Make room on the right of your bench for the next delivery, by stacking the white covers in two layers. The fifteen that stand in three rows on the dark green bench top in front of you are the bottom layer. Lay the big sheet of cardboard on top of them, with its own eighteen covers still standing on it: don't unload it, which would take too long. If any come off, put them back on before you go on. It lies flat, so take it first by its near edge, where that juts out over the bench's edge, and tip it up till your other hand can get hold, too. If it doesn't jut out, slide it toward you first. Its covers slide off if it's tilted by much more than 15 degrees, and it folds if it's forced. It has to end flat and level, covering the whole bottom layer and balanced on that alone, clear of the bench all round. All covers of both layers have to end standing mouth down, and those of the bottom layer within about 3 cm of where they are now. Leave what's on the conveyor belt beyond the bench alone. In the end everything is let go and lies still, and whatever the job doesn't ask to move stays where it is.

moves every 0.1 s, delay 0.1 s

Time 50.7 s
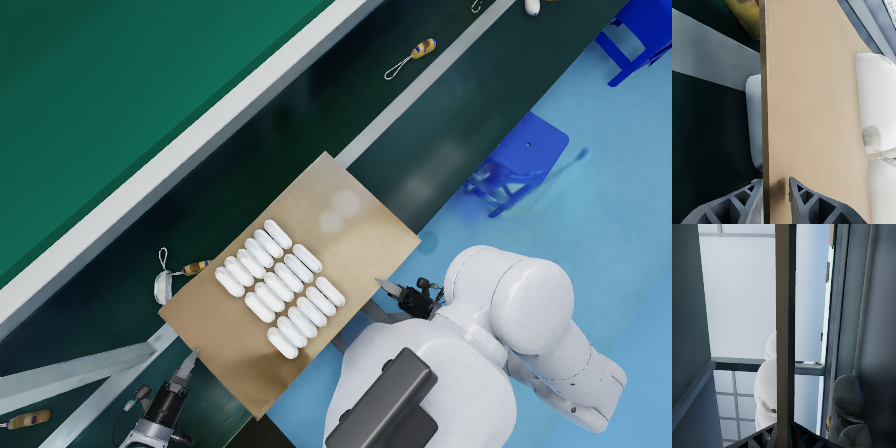C578 R530711258415492552494600506003e608644210 L418709213526545585542415532011e440619131

R489499488501497500497 L489501489
R489500488500497500497 L489501489
R489500488500497500497 L489501489
R489500489500497500497 L489501490
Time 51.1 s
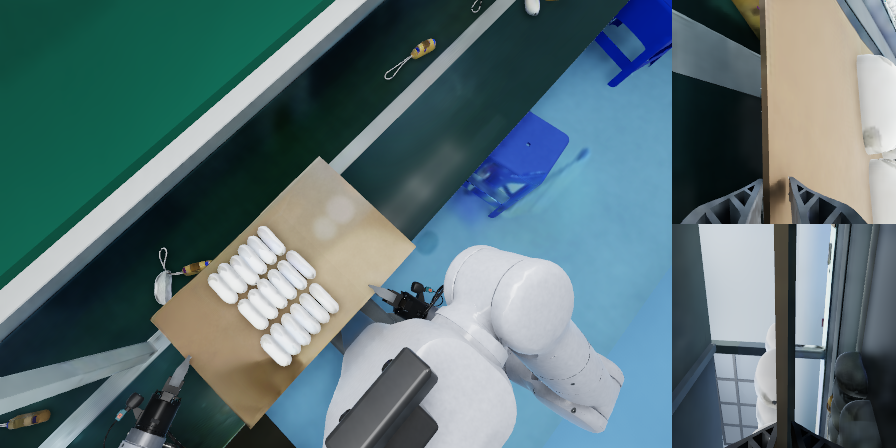C578 R525711253412492547494600506003e607645210 L413709208525545586542415532011e440620132

R489501489500497500497 L489503490
R489502489500497500497 L489504490500499501500
R489503488500497500497 L490505489
R492503490500497500497e500504505 L492504491
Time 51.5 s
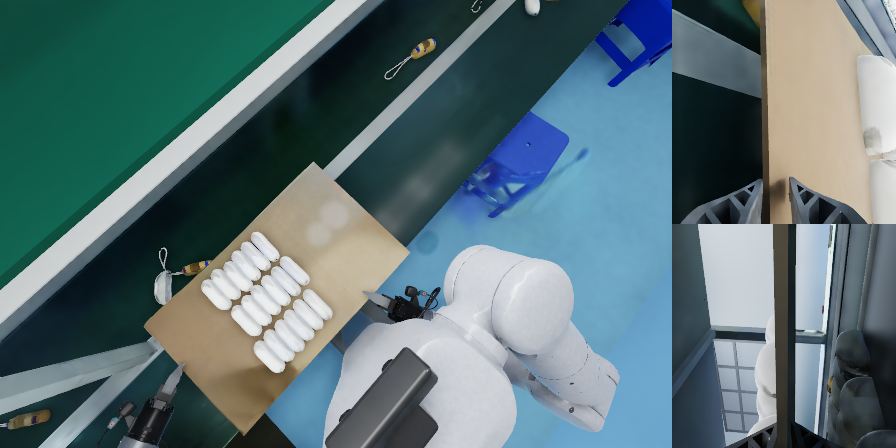C578 R521711249410492544494600506003e606646210 L409710204525545586542415532011e440622133

R493505491e500505506 L493507493
R494507492501497500497 L494509494
R493507492 L494510494
R495504495 L496506496
